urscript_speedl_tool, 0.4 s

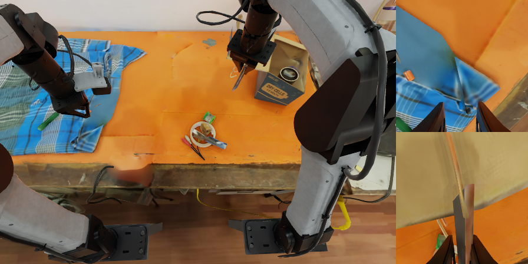R 137 396 378, 4 99 11, 88 2 -48, 15. L -313 447 268, 0 100 -3, 51 -3 -86, 28. Camera 567, 1 91 41, 100 -2 0

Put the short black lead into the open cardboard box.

speedl(in_tool([0.111, 0.095, -0.009, 0.01, 0.14, -0.11]), a=5) # right
rq_move(255) # right
speedl(in_tool([0.117, 0.083, -0.008, 0.00, -0.01, 0.39]), a=5) # left
rq_move(170) # left
